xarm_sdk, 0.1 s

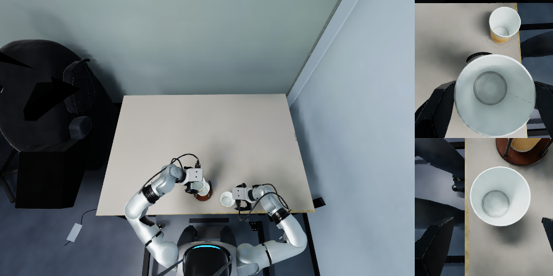R 236 -121 117, -4 57 -82, 100 5 -1, 81. L 274 56 229, 0 -57 -82, -100 -2 2, 71. Camera 73 -2 1053, 45 3 -89, 6 -100 -1
right.set_servo_cartesian([235.8, -121.3, 117.1, -179.0, -35.1, 92.1])
right.set_gripper_position(837)
left.set_servo_cartesian([274.3, 55.9, 229.3, 178.7, -34.8, -88.1])
left.set_gripper_position(741)

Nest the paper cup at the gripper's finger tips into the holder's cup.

right.set_servo_cartesian([235.6, -121.1, 117.2, -179.0, -35.1, 92.1])
right.set_gripper_position(848)
left.set_servo_cartesian([283.8, 41.1, 224.2, 178.8, -34.4, -86.9])
left.set_gripper_position(713)
